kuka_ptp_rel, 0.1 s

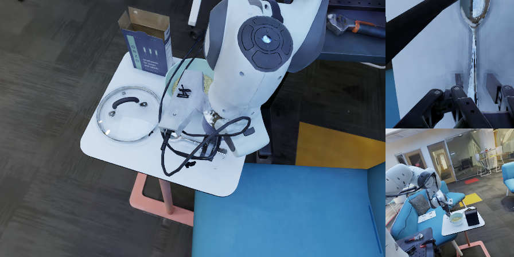R joints 25 67 28 -93 -64 146 -72, 406 493 19, 15 -3 -99, -27 -96 -2, 34. Camera 429 732 573, 3 -45 -89, -100 -7 1

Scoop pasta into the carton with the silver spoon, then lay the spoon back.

PTP_REL {A1 -1.32, A2 0.62, A3 1.08, A4 0.48, A5 1.48, A6 -0.68, A7 -2.50}
GRIP(29.7)
